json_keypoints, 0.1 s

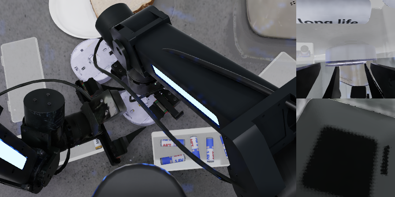R 373 1 54, -2 -1 -100, 76 65 -2, 54. L 348 30 49, 41 -80 -45, 90 43 6, 82. Camera 158 -4 719, 30 0 -95, -2 -100 0
{"right": {"points": [374.8, 1.9, 174.1, 344.8, -23.5, 54.8, 401.0, 24.6, 53.4]}, "left": {"points": [298.6, 125.1, 102.6, 393.9, 51.6, 52.4, 301.8, 7.8, 45.8]}}

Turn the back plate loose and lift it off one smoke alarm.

{"right": {"points": [375.5, 1.7, 183.7, 351.6, -19.0, 63.7, 399.6, 21.8, 63.7]}, "left": {"points": [300.2, 126.1, 107.0, 395.2, 50.0, 60.4, 302.8, 7.7, 52.4]}}
